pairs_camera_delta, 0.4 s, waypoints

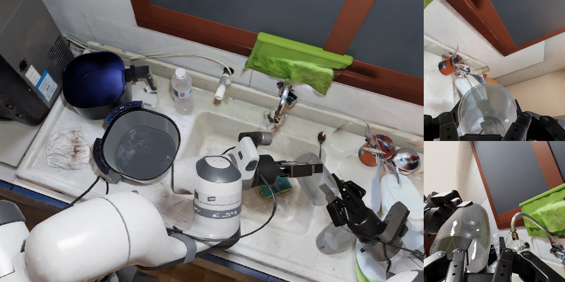R 301 108 915, -65 -76 3, 65 -53 55, 40. L 247 64 885, 95 -4 30, 30 0 -95, 70. Camera 1193, 0 -37 -93

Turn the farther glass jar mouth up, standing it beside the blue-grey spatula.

R: position x=-4 y=-1 z=+1 rotation rx=-0.1 ry=-0.1 rz=+0.3 grip=-40 | L: position x=-1 y=+0 z=+0 rotation rx=+0.4 ry=-0.2 rz=+0.5 grip=-40
